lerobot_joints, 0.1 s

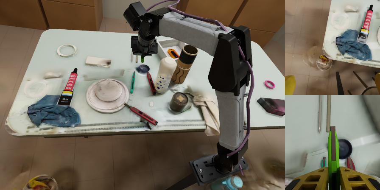R joints 26 124 111 -53 22 36, 486 -136 138, 49 -18 -85, -27 -96 4, 12. L joints 13 76 98 -82 5 11, 276 346 323, 50 2 -86, 1 -100 -1, 94. Camera -54 94 609, 54 -28 -79, -29 -95 13
{"right_j1.pos": 25.6, "right_j2.pos": 124.0, "right_j3.pos": 110.6, "right_j4.pos": -53.3, "right_j5.pos": 21.8, "right_j6.pos": 35.5, "right_grip.pos": 13, "left_j1.pos": 12.7, "left_j2.pos": 76.5, "left_j3.pos": 98.4, "left_j4.pos": -82.4, "left_j5.pos": 5.4, "left_j6.pos": 10.5, "left_grip.pos": 100}

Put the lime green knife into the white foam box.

{"right_j1.pos": 20.7, "right_j2.pos": 126.2, "right_j3.pos": 118.2, "right_j4.pos": -56.5, "right_j5.pos": 17.5, "right_j6.pos": 26.0, "right_grip.pos": 0, "left_j1.pos": 12.7, "left_j2.pos": 76.5, "left_j3.pos": 98.4, "left_j4.pos": -82.4, "left_j5.pos": 5.4, "left_j6.pos": 10.5, "left_grip.pos": 100}
